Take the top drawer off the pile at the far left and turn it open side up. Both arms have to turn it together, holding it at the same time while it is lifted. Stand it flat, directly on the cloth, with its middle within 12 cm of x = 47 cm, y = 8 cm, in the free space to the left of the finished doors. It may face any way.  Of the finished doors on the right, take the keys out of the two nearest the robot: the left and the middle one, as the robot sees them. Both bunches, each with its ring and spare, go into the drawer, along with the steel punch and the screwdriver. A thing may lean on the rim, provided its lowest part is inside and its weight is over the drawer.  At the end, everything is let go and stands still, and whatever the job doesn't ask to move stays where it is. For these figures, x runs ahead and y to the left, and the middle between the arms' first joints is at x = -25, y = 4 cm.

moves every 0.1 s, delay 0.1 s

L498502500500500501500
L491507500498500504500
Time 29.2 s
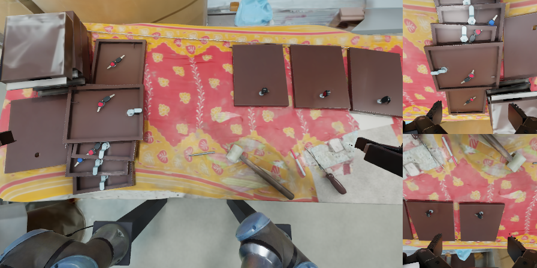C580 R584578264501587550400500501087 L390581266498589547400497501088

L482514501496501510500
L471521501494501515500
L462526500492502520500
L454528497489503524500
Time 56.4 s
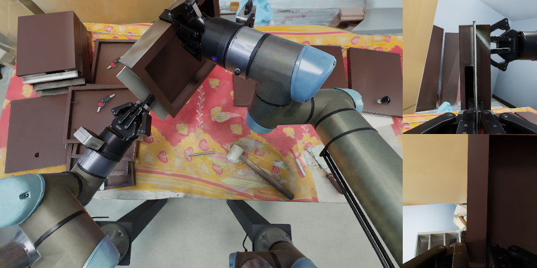C580 R476576330422527556521596484022 L464599295556501583580473446005

R495510503487500482490 L508504494487500482495
R496511503487500482490 L508503495487500482495
R497512503488500482490 L508503495486500482495
R497513503488500482490 L508503495486500483495
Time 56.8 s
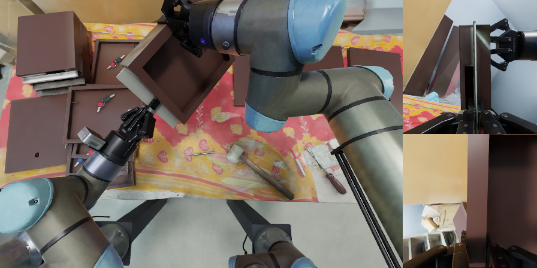C580 R474580331429550550540587470022 L467600293557501582572450452005

R497514503488500482490 L507502495487500483495
R497515503487500482490 L507501496487499483495
R498516503487500482490 L507501496487499482495
R499516502487500482490 L506501496487499482495
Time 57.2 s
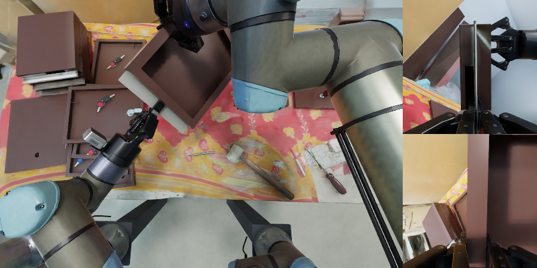C580 R473586332446575539560567456022 L470600291557502582556426463005

R499515502488500483490 L505500496488500483495
R499511501492500489490 L502500498491500489495
R500510501493500490490 L502501498492500491495
R501509501493500490490 L502500499492500491495
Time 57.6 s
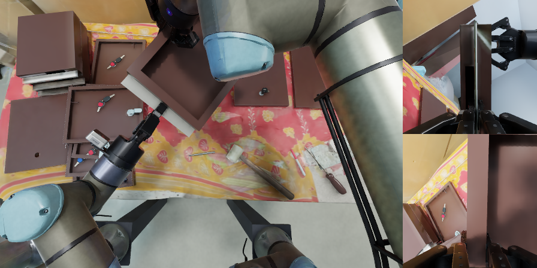C580 R473591332461588527571548448022 L472600289558503582540412474005

R500511501492500488490 L503500498491500488495
R501507501495500493490 L501500499494500493495
R501507501495500494490 L501500499495500494496
R501507501495500494490 L501500500495500494495
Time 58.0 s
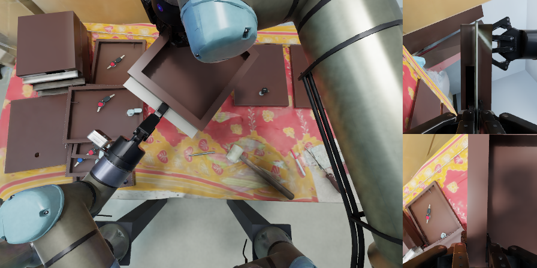C580 R473594332472594520576535445023 L473600289558503581530406482005

R501509501494500492490 L501500500494499492496
R502508501495500492490 L502500499495499493495
R501506501496500493490 L501500499495499494495
R501506501496500494490 L500500500496500494496
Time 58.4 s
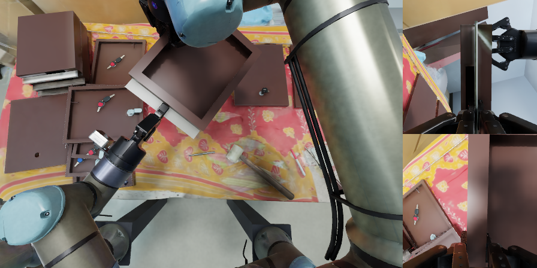C580 R473596333481597513579524443023 L474599288558503581521403488005

R501505501497501495490 L500500500496500495496
R502505501497501495490 L500500500496500495496
R502505500497500496490 L500501500496500496495
R501504500497500496490 L500500500497500496495
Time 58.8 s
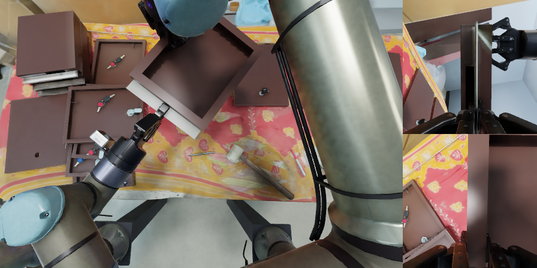C580 R473598332487599509580516442023 L474599288558503581514401493005

R501503501497500497490 L500500500498500497495
R501503501498500496490 L500501500498500497496
R501504500498500497490 L500501500497500497496
R502504500498500497490 L500501500497500497495
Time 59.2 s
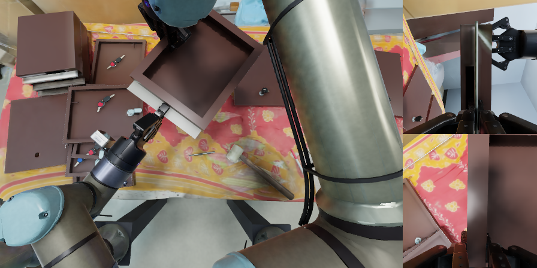C580 R473599332491599506581510442023 L474598288559502581510401496005

R502503501498501498490 L499501500497500498495
R501503501498500497490 L500501500498500498496
R501503501498500497490 L500501500498500498496
R501503501498500497490 L500501500498500497496
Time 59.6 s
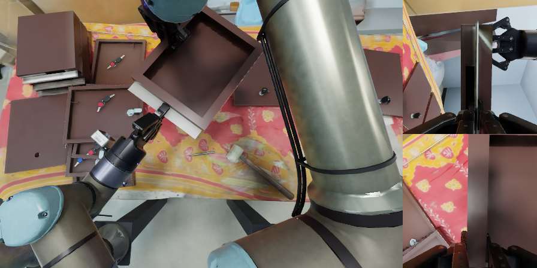C580 R474600332495600503581506442023 L475598288559503581507400499005

R502503501498500497490 L500501500498499497496
R502503501498500497490 L500501500497499497496
R501503501498500497490 L499501500497500498496
R501502501
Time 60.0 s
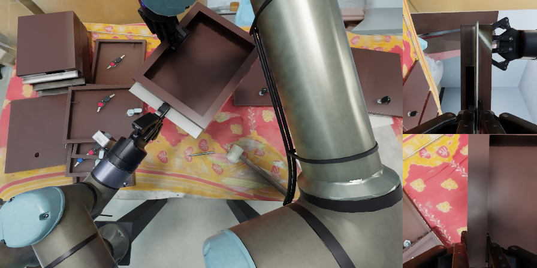C580 R474601332498600500581502442023 L475598288558503581503400501005

hold
R502500501
R502500501
R502500501
hold
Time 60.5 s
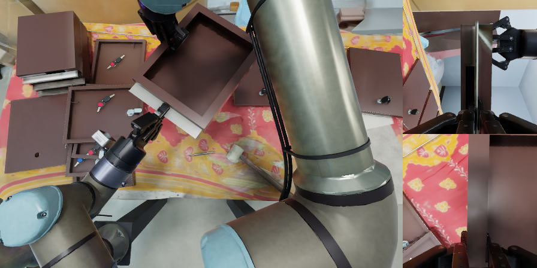C580 R474602332499600499581500442023 L475598288559503581502400502005

hold
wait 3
L500500500500500499536
L500500500500500499536
L500501500500500500535
